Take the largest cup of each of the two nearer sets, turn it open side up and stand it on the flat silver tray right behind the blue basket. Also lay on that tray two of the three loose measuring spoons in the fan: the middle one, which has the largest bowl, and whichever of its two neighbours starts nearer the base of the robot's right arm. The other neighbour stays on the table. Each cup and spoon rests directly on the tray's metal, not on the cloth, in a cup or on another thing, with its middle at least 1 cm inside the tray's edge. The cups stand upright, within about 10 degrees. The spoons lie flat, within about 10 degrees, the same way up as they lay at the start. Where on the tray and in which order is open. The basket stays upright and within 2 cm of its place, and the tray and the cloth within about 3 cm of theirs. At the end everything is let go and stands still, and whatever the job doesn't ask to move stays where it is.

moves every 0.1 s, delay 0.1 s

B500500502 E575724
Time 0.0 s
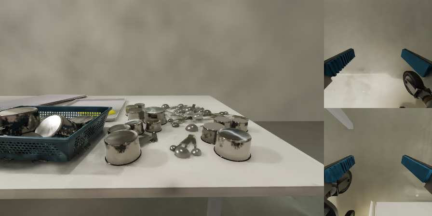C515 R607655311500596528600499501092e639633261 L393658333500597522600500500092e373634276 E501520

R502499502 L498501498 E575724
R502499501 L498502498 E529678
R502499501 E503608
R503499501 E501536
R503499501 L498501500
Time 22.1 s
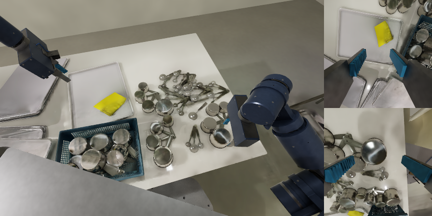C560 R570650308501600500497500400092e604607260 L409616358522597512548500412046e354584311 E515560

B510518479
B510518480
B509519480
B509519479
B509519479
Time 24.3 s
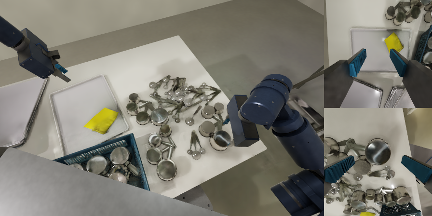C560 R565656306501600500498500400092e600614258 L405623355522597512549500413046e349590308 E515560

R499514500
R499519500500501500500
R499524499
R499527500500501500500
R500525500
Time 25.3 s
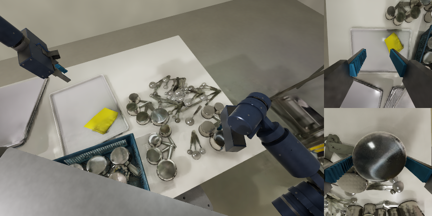C560 R564674307501600500496500400092e601619252 L405623355522597512549500413046e349590308 E515560

R500500500500500500485
R500500500500500500485
R500499500500500500485
hold
R500496500 L502500499500501499500
R500492500 L505499499
R500484500 L509498498500501498500
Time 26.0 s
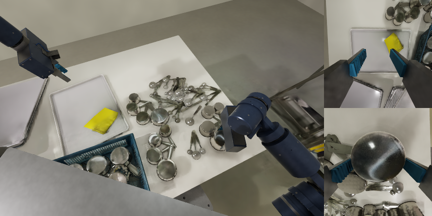C560 R565674306501600499496500400080e601619252 L405623355523597512548499412046e350590308 E515560

R500477500 L512498497500502496500
R500470500500500502490 L517497496501503495500
R500465500501500504490 L521496495501504494500
R499470501502501508490 L526495494501505492500
R499476501503501511490 L531495493501506491500
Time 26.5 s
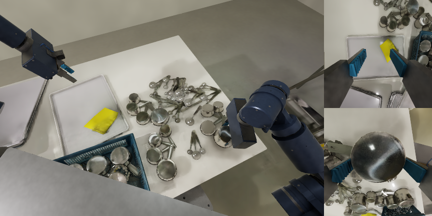C560 R564660306496600500496500400080e602617255 L414621353532594511543496410046e352593308 E515560

R500477500503500514490 L536494491501507490500
R499476500504500516490 L539493490501507489500
R499473500505501518490 L542492489502508488500
R499471500505500520490e520504490 L544492488502508488500
R499471501505500520490e520504490 L543492486501508488500e523521501
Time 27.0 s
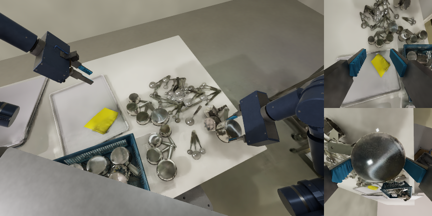C560 R564647307470595508494506400080e607619253 L433618348550586509531492405046e358599309 E515560

R499471501504501520490 L543492485502509487500e524522500
R496472501504500520490 L543492484502509487500
R493473502505500520490 L542492484501508488500
R489475503505501520490 L542492483501508488500
R486477505505501521490 L542492482502508487500
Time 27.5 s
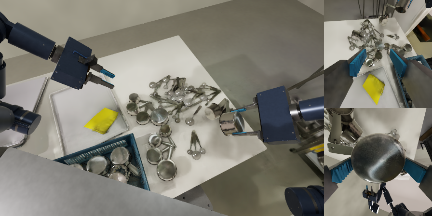C560 R562630308434573517489513401080e613623246 L459613339571570500511489401046e371611308 E515560

R481479506506500522490 L542492482502508487500
R478481507505500522490 L542492482501508488500
R474483508505500521490 L541492481501508488500
R471484509505501522490 L541491481501508487500
R470485510505501522490 L539492481501508488500e532517488
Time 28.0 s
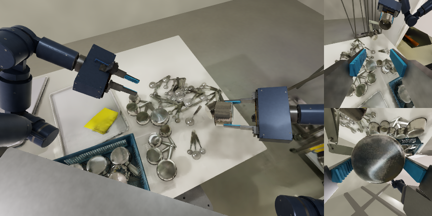C560 R551619312411538524482518403080e605629239 L482608329585551490493492401046e384621304 E515560

R470485510505500522490 L538492482501508488500e532515488
R471484509505500522490 L534492484501507489500
R471485509505500522490 L530494486501506491500
R474486508504500519490 L525495488501505493500
R478487507503500517490 L521495489500504494500
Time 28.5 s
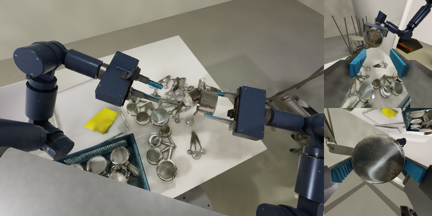C560 R535612317404497526474519405080e590632234 L500604320592534479478498402046e397627299 E515560

R483490506503500514490 L517496492500503495500
R486491504502500511490 L513497494500502496500
R491494503502500507490 L509498496500502497500
R495496502501500504490e503500499 L506498498
R497498501e506501498 L502499499
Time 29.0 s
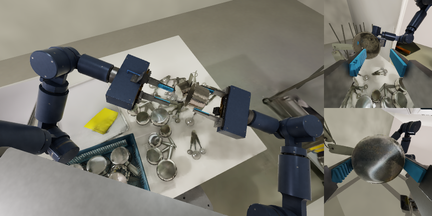C560 R528608320406476526470517406080e583632234 L507603316593527474473500404046e403629296 E515560

hold
hold
hold
hold
hold
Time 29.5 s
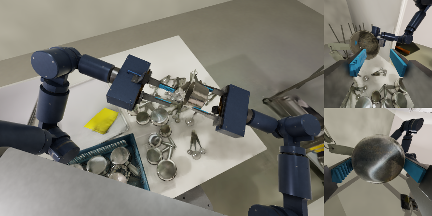C560 R527607320407475526469517406080e584632234 L508603316593527474473500404046e403629296 E515560

hold
hold
L503500499501500499500
L506501498
L512504496500500500492
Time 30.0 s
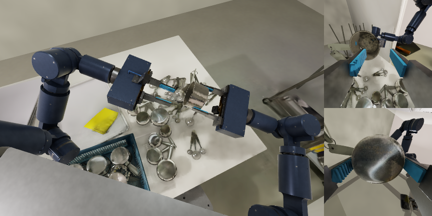C560 R527607320407475526469517406080e584632234 L508603316593527474473501404046e403629296 E515560

L516505495501500500492
L520506494501500499489
L523507493500500499491
L521506494500500500490
L518504495500500500492
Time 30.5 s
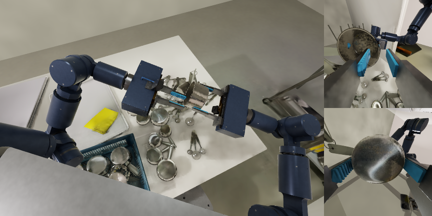C560 R527607320407475526469517406080e584632234 L519606313593526475473502404029e410631293 E515560

L513502496500500500494
L508501498
L503501499500500500479
L500500500500500500479
hold
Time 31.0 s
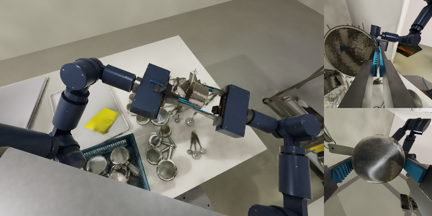C560 R527607320407475526469518406080e584632234 L523607311593526475473502404004e413631292 E515560

hold
hold
hold
hold
hold
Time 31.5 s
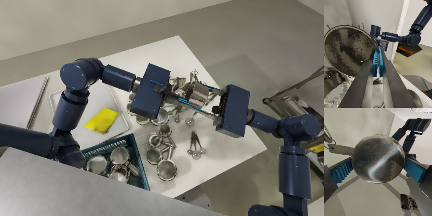C560 R527607320407475526469518406080e584632234 L523607311593526475473502404004e413631292 E515560

hold
hold
hold
hold
hold
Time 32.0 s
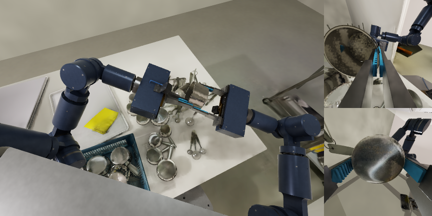C560 R527607320407475526469518406080e584632234 L523607311593526475473502404004e413631292 E515560

hold
hold
hold
hold
hold
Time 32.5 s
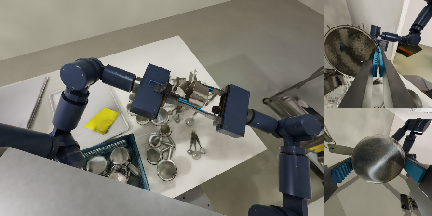C560 R527607320407475526469518406080e584632234 L523607311593526475473502404004e413631292 E515560

hold
hold
hold
hold
hold
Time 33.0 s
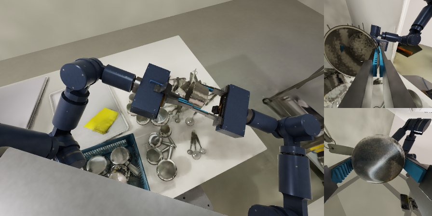C560 R527607320407475526469518406080e584632234 L523607311593526475473502404004e413631292 E515560

hold
hold
hold
hold
hold
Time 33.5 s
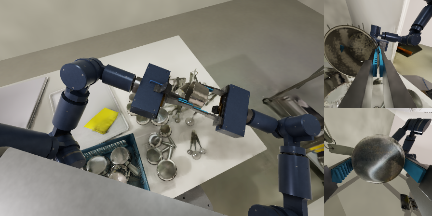C560 R527607320407475526469518406080e584632234 L523607311593526475473502404004e413631292 E515560

hold
hold
hold
hold
hold
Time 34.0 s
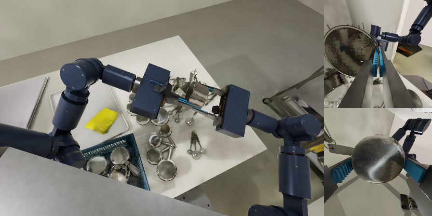C560 R527607320407475526469518406080e584632234 L523607311593526475473502404004e413631292 E515560

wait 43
R501499500500500500514
R501499500500500500513
R504501499 L497499501
R507502498 L493498502
R515504496 L484495504
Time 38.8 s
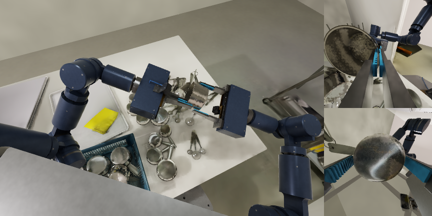C560 R528607320407475526470518406093e585632233 L523608311593526474473502404004e412631292 E515560

R522506494e519504494 L477493506
R525508492500500499500e521504492 L469497514500498504497
R526510490499500497500 L463502520501496507498
R516511490498500494500 L460508528502493511498
R507512489498500491500 L458513534501490516498
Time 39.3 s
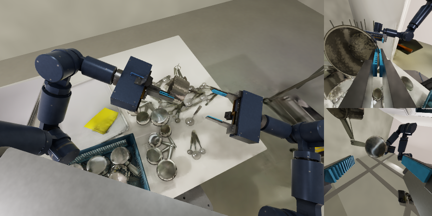C560 R539612316406478526470517406093e593634230 L507607319592534479477500403003e402628297 E515560

R499513489497499488500 L458515535501489517498
R494513489496499487500 L458515536502489516498
R491512489497499487500 L457515536502490517498
R490513489497499486500 L457515535502490517498
R490513489497499486500 L457515536502489516498
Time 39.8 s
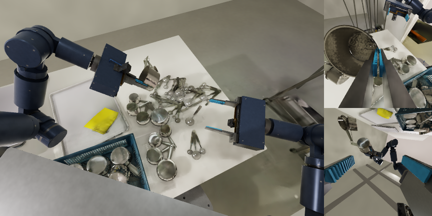C560 R537618310403501525476517404093e596635226 L484616338579561497497499400003e389620308 E515560

R490512489497499486500 L457515536501489516498
R490512489496500486500 L457514535501490517498
R490512489497500487500 L456513535502490517498
R490512489497499487500 L455513535502490516498e492484511
R490512489496499486500 L455513534501490515498e493485510
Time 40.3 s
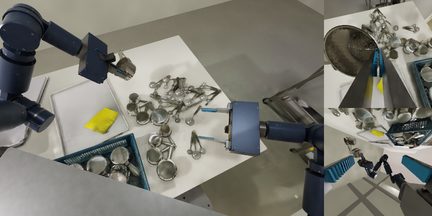C560 R531625304407528523481516403093e596635225 L460625358555583513517504402003e381609316 E515560

R490512490497499486500 L456512534501490515498
R490512490497499486500 L455512534501490515498
R490512489496499486500 L455511533501490515498
R490511489497499487500 L455511533501490515498
R490511490497499487500 L454510533501491515498
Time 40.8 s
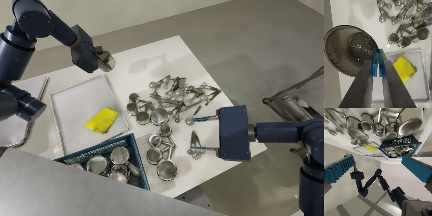C560 R525632297417553517487512402093e595633229 L435632377526594522533513406003e377601321 E515560

R490511490497499486500 L454510533501491515498
R490511489497499486500 L454511533502490514498
R491511489497499487500 L455511532502490514498
R491511490497499487500 L462515528501492512498
R490511490496499486500 L468519525501494510498
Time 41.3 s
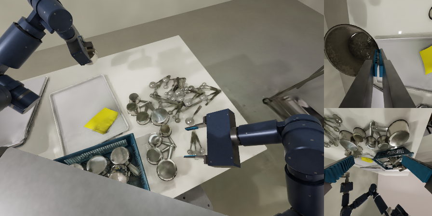C560 R519639291433574512491508401093e590630236 L410639395495596526543526414003e375594325 E515560

R490510489496499486500 L479525517500496507498
R490510489497498487500 L488528510500497503498
R490511490497498487500 L494530506
R490510490497499486500 L497531503
R490510489497499487500e489485517 L501526496499500500498
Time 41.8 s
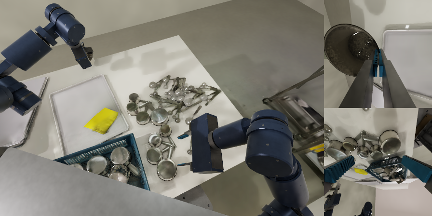C560 R513645285454589504495502400093e581624243 L401654402485595527546531417003e377595324 E515560

R490510489496499487500e491484518 L503521490498500499498
R491511490496499486500 L506515484497500498498
R490510490497499487500 L508509479496500498498
R490509489497499487500 L508505476496500498498
R490510489496499486500e483478516 L508503475495500497498
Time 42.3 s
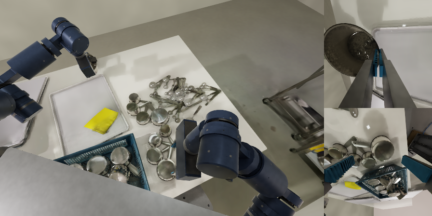C560 R508651280476597497496496400093e573617250 L404662396487596523545526415003e376600321 E515560

R491508491497499488500e488477517 L508502476495499497498
R493506493498498490500 L508501476496499498498
R495505494498499493500 L508500476495500498498
R496503496499500496500 L508500476495500497498
R498501499e504491510 L508501476496500497498
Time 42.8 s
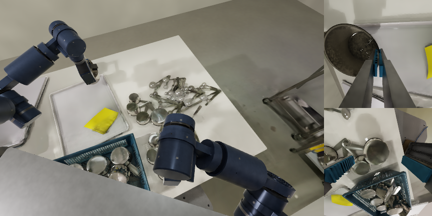C560 R502651275497600491497491400092e562604254 L407659382491599514547517413003e373599317 E515560

Re510491513 L508502476495500498498
R502500501 L508504476495500498498
L508506477496500497498
L507511478496500497497
Re507493509 L506514479496499498497
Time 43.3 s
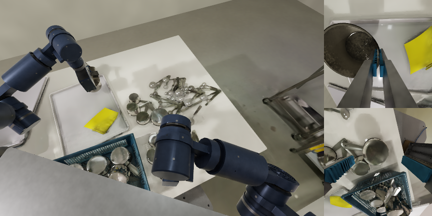C560 R502652274499600491497491400092e563601257 L411661368497600506547506412005e371603313 E515560

Re509491511 L506516482496499499496
L505518485496500499495
L503514491
L501510497
Re507492509 L500505499
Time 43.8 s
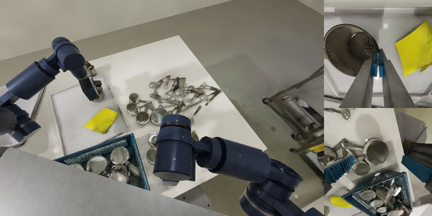C560 R502652274499600491497491400092e565599260 L414669361499600500548500412003e371607309 E515560

Re506493508
hold
hold
hold
hold
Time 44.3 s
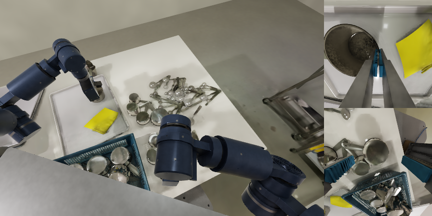C560 R502652274499600491497491400092e566598261 L414669361499600500548500412003e371608309 E515560

hold
hold
hold
R500502500 L500500500500500500524
R500506501 L500500500500500500524
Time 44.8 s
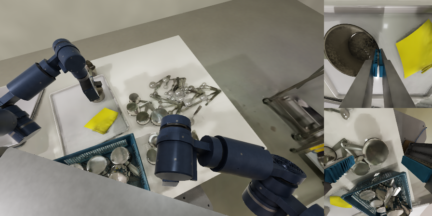C560 R502652274499600491497491400092e566598261 L414669360499600500548500412010e371608309 E515560

R499514501 L500496500500500500510
R499520501501501500500 L500492500
R500524501e507504500 L500484500
R500527501502500500500e507503500 L500477500
R500524500 L500470501500500500504
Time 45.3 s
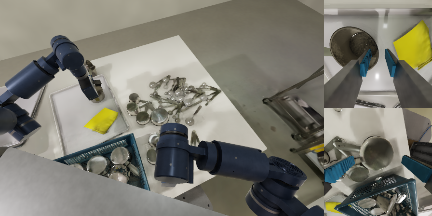C560 R501662275498600493497493400092e568600260 L414665360499600499548500412027e371606310 E515560

R501521500 L500464501
R501515500 L500468501501500500505
R500509500501500499500 L500474500
R500504500501500499472 L500482500
R500500500500500500472 L500489500
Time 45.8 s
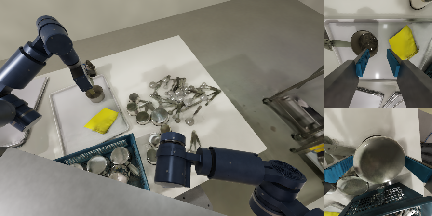C560 R502670275499600494496494400087e569602259 L414650360499600500548500412034e372601315 E515560

R500500500500500500482e503495505 L500495500
R500500500500500500482e503495505
R500500501500500500482
hold
hold
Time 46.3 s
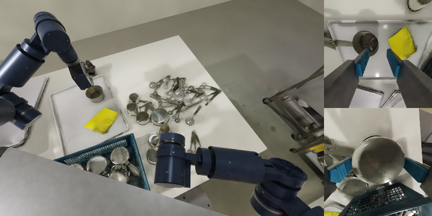C560 R502670275499600494496494400082e569601260 L414648360499600500548500412034e372601316 E515560

hold
R500496500 L501498499500501499500
R500492500 L503497498
R500484500 L507495497500501497500
R500477500 L510493496500502495500
R500470500501500502490 L513489494501503494500e494495500
R500466500501500504490 L517487492501503493500e494495501
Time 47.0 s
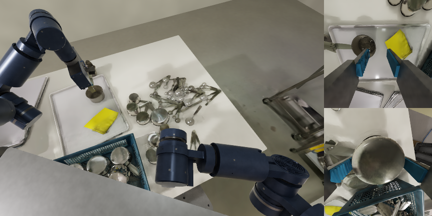C560 R502664275499600494496494400082e569599262 L416645359504600500546498411034e372601316 E515560

R500471501502500507490 L521484490501504492500
R499476501503501510490 L524481489501505491500
R500477501503501514490 L528478487501506489500
R500476501504501516490 L531476486502507487500
R500474501505501518490 L533475485502507486500e501501499
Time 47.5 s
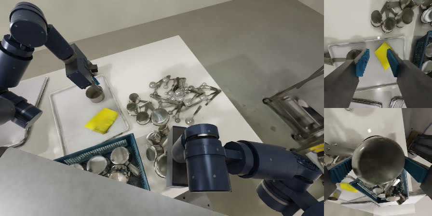C560 R501647275479598500496499400082e580601263 L431634352523597501536493407034e372601315 E515560

R499473501505501520490 L535475483501507485500e503502499
R500472501505501520490 L536476482502507485500
R500472501505501519490 L537477483502507485500
R502473505505501520490 L538479482502508484500
R504474508505501520490 L539480482502508484500
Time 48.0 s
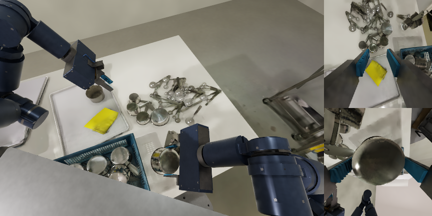C560 R501631276445583510493507400082e598611256 L450621343550587499520488403034e376604314 E515560

R507477512505502520490 L539482481501508484500
R508478516506502521490 L539482481502508484500
R511481521505501521490 L540484481502508484505
R514483525505501521490 L540485481502508484505
R517484530505502521490e521512463 L539485480501508484500
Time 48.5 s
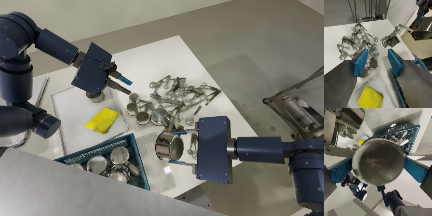C560 R506618285417553519487516402082e615620239 L472611332573568492500489401038e384612309 E515560

R518486532504502522490e515509469 L539486480501508484500
R519486533504501522490 L538487481501507484500
R520485534504501522490 L536488482501507484500
R519485535504502522490 L532489484501507486505
R518484533504501522490 L529490486501506488505
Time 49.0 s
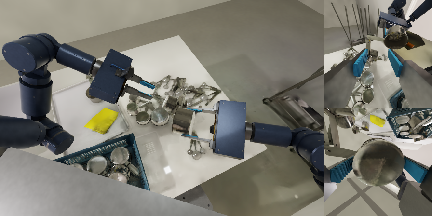C560 R517611303404513525478520404082e621624227 L493603322588544482483494402041e396622300 E515560

R516486529503501520490 L525491488501504490500e521509487
R513486526503501518490 L521492489501504492500e519507488
R510489521503500514490 L516494492500504493500
R508490516502500511490 L512495494500502495500
R506493511501500507490 L508497496500501497500
